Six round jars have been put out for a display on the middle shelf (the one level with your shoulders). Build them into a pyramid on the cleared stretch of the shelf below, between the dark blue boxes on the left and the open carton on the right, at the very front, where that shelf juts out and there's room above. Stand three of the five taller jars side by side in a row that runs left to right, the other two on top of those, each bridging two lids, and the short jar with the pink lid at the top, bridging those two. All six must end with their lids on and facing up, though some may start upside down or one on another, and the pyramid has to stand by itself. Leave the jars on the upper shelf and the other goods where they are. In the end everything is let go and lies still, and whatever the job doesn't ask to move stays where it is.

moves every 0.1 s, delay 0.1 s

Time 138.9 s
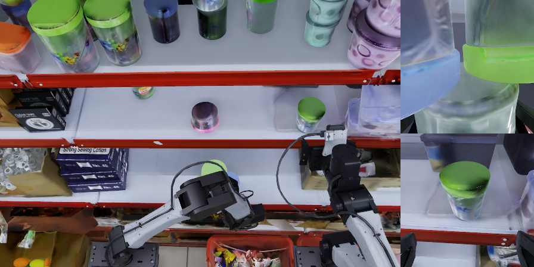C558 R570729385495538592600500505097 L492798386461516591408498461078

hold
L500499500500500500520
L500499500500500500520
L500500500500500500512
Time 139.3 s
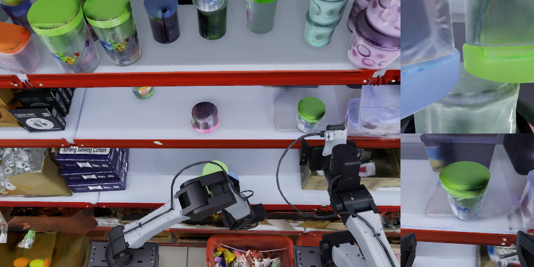C558 R570729385495538592600500505097 L492798386461515591408498461092

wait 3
L501500499
hold
L503497499500500498500
L506494499500501497500
L509490496501502496500
L511486494501503496500
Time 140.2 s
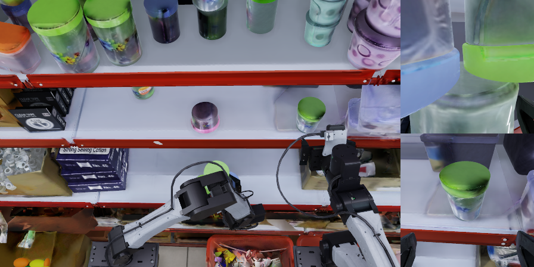C558 R570729385495538592600500505097 L492798386461515591408498461098

L514484488501505495500
L517483482501507495500
L521480475500509496500
L522477471500510496500
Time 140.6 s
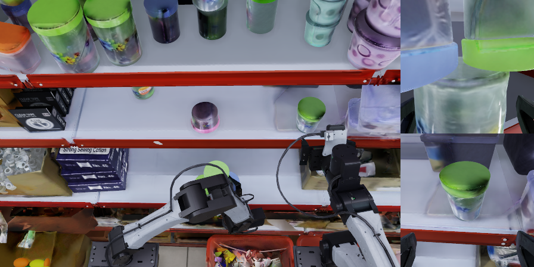C558 R570729385495538592600500505097 L493797383466515593406498465098

L519468470499510491500
L515461470498508487500
L506453478495502477500
L499450486493497467500
